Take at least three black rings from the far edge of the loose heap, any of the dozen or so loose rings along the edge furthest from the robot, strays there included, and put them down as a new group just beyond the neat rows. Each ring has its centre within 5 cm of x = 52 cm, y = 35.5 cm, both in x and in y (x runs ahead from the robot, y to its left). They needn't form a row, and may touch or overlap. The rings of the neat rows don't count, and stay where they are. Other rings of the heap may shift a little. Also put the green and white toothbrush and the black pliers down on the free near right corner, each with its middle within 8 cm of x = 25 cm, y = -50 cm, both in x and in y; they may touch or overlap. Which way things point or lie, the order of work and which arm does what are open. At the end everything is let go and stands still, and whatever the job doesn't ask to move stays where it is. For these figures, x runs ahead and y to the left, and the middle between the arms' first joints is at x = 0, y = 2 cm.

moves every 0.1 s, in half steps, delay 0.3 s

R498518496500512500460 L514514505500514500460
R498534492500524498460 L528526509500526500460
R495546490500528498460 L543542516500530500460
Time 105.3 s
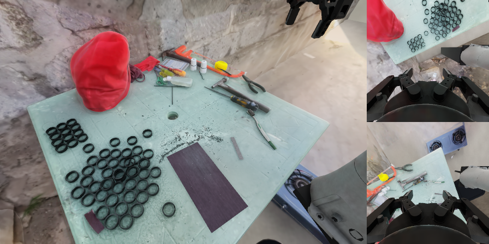C547 R573540365499600501527501404085e607456250 L383539311498600501526502404085e414455195

R496542492500530498466 L547544518500530500469
R496540494498530500476 L547544518500530500479
R496542492498528500486 L549544518500528498489
R494542492500528500500 L547544518500528498500
R496540492500528498500 L547546518500530500500
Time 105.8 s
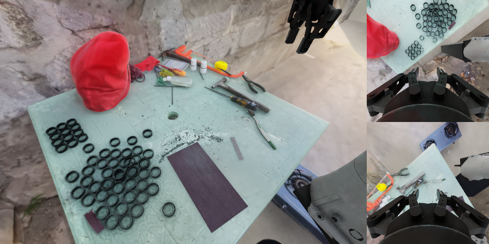C547 R572548362500600500504500400047e605456250 L392547314498600501502501400048e411454198

R496540492500528498500 L549544518500530500500
R496542494500528498500 L549544518500530500500
R496542494500528498500 L547544520500530498500
R496542492498528498500 L547546518500528498500
R496540492498528500500 L547546518498528500500
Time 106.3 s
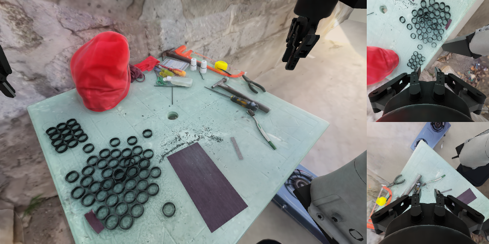C547 R572559360501600499477499403038e601455252 L404558318499600502473501404041e408451206

R494540492500528500500 L549544518500530500500
R494542492500528498500 L549542520500530500500
R496542492500528498500 L547544518500530498500
R496542494500528498500 L547544518498530498500
R496540492500530500500 L549544520500528500500
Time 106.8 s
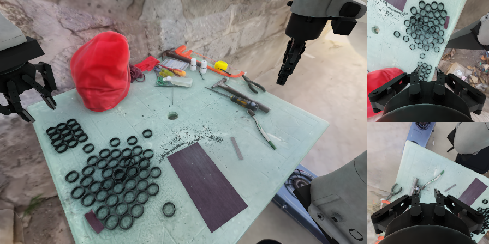C547 R571570357502600497452499412038e597453256 L417570322499600501447501415041e407448219

R493542490500530500500 L549544520500528500500
R496542492500528498500 L549544518500530500500
R498542492498528498500 L545544518498530500500
R496542492498528498500 L547544520500530500500
R496542494500528500500 L549544520500530500500
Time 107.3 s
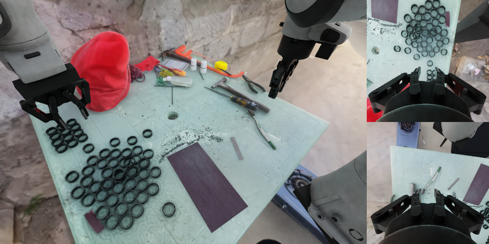C547 R570580355502600496430499428038e594451263 L430581326500600501425500433041e409448234

R494542492500528498500 L547546518500530498500
R494542492500528498500 L547544518498528500500
R494540492500528498500 L547544520500528500500
R496538494500526500500 L545540518500528500500
R498532494500522500500 L537536514500522500500
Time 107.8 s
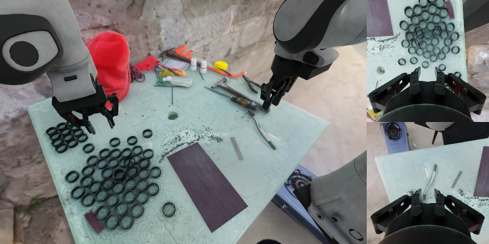C547 R569591352502600494414499450038e590449274 L442593330500600500410500457041e413451250

R498526496500516500500 L527526511500518500500
R498514498500508500500 L516514507500510500500
R498512498500508500500 L512512505500508500500
R498512498500510500500 L512514507500508500500
R498514496500508500500 L516516507500508500500
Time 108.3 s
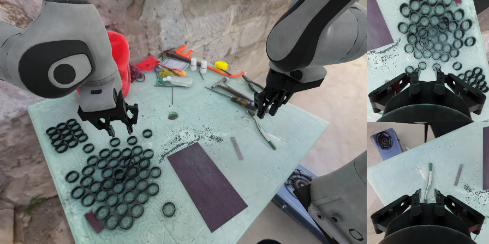C547 R568599351502600494405499467038e588448284 L452601333500600500403500477041e417455262

R498512498500508500500 L514514505500508500500
R498510498500508500500 L510510505500508500500
R498510498500506500500 L510510505500506500500
R498510500500506500500 L512512503498506500500
R500510500500506498500 L512512503500506500500
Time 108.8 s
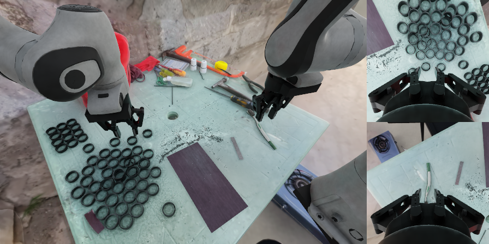C547 R568602350501600494403500475038e587448288 L455604334500600500401500485041e418457266

R500506500 L506506504
hold
hold
hold
hold
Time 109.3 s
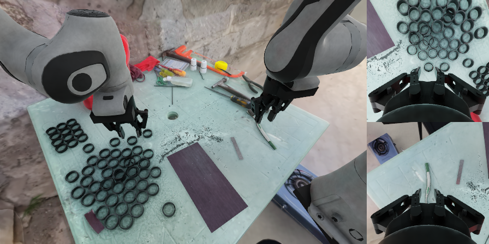C547 R568604350502600493402500479038e587449292 L457606335500600500401500489041e419459268

R498514502500502500500 L498510502
R496524504 L496516504
R496528504500502502500 L496516504
R498520504 L498512502
R500514502 L500510500
R500516500 L500512500
R500516500 L500514502
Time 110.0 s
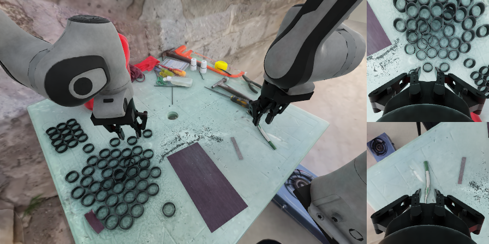C547 R567608350501600493402500480038e588449300 L456609335500600500401500489041e419460270

R500510502 L502508502
R500508502 L502508502
R500512502 L502512500
R500512500498500500462 L500510500500500500460
R498506500498500500462 L500504502500500500460
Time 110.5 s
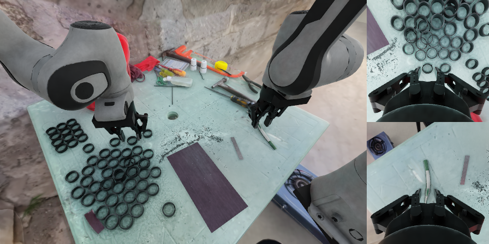C547 R567611350501600494402500480038e589451306 L456611336500600500401500489041e420461272

R498498502500500500465 L500498502500500500461
R500498500500500500475 L500498500500500500471
R500500498500500500484 L500500498500500500471
R500500498500500500485 L500500498500500500471
R500500498500500500485
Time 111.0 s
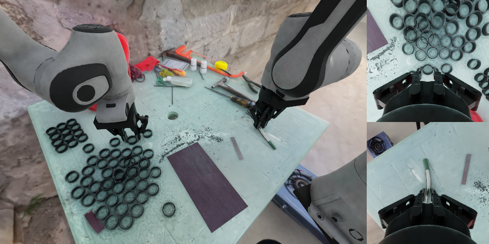C547 R567612351501600493402500480016e590451309 L456613336500600500401500489029e420462273

R500500498500500500514
R500500498500500500513
R500502498500500500513
R500502502500500500506
hold
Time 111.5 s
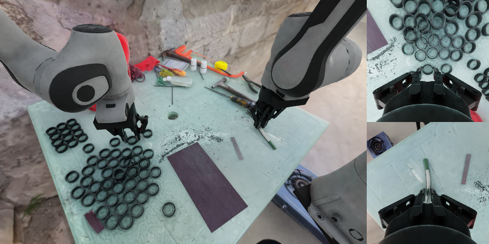C547 R567612351501600493402500480019e590451309 L456613336500600500401500489029e420462273

R500502502
R500502500500500500472
R500502500500500500472
R500502500500500500475
R500500500500500500484
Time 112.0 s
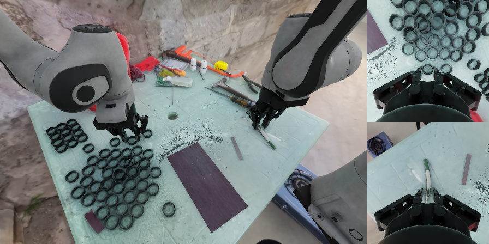C547 R567613351501600493402500480027e590451309 L456613336500600500401500489029e420462273

R500500500500500500484
R500500500500500500484
R500488500 L498486500
R500478500 L498472500
R502468500 L482460505
R504468498 L468460510
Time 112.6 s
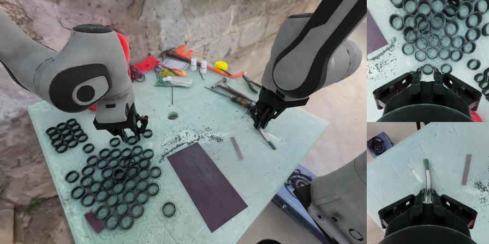C547 R567613351501600493402500480016e590451308 L456612336500600500401500489029e420461272

R506472500 L447478517
R508474502 L439492519
R512476503 L437502519
R516478505 L437500523
R520482507 L439500523
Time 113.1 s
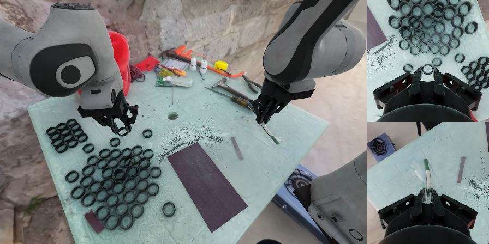C547 R568606351501600493402500480016e587449296 L448604338500600500401500489029e416458267

R522486509 L439500523
R525490511 L437500523
R527494513 L439502523
R527496515 L439502523
R525498513 L439502523
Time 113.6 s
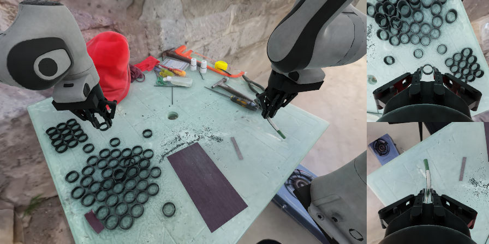C547 R572601353501600493402500480016e588448290 L431604344500600501401500489029e411458268

R525500513 L437502523
R525500513 L437502523
R527498515 L437502523
R525498515 L439502525
R525500513 L439502525
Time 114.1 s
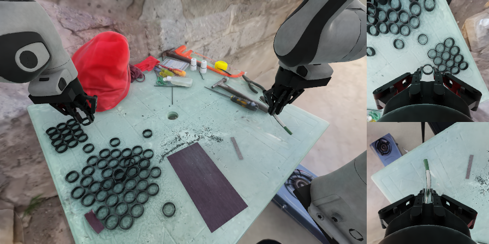C547 R578601357501600493402500480016e589448291 L414604350500600501401500489029e406459270

R525500513 L437502523
R525502513500498500490 L437502523
R525504513 L437502523
R523510511 L439502525
R523514513 L439502523
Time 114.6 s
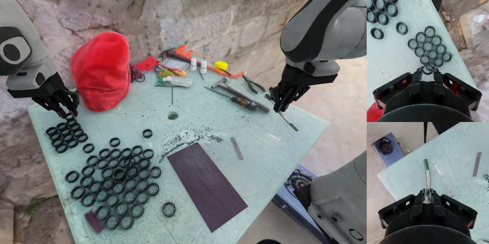C547 R584601360501600493402500480016e591448294 L398604356500600501401500489029e400461273

R519518511 L439502523
R514518509 L445504521
R508512504 L463506516
R506512504 L475512511
R504512502 L480516509
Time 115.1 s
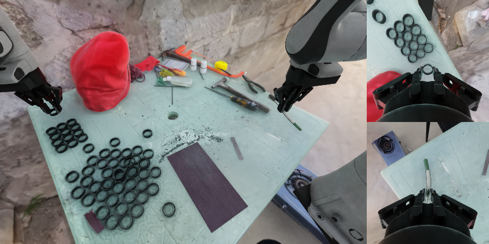C547 R589604363501600493402499480016e593449300 L381604362500600501401500489029e395464276

R504516502 L478516509
R504510502 L482512509
R502510502 L492512504
R502512502 L496516502
R502514502 L496518502
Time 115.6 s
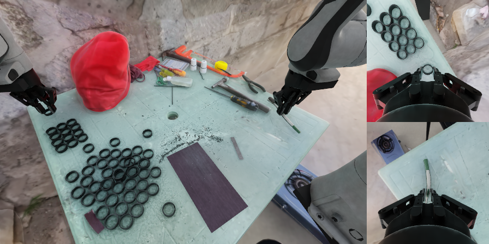C547 R590608363501600493402499480016e596450307 L374607364500600500401500489029e391467280

R502512502 L496516504
R502510502 L496512504
R500512500 L498512502
R500506500 L498510502
R500500502 L498504502
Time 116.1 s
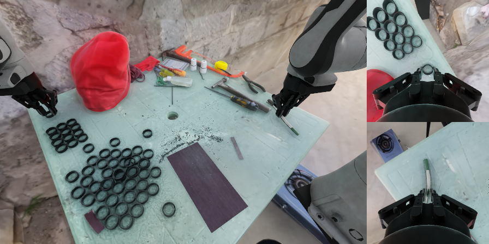C547 R591611364501600493402499480016e598452311 L373611365500600500401500489029e391468282

hold
hold
hold
hold
R500498498500498500522 L498502500498500500514
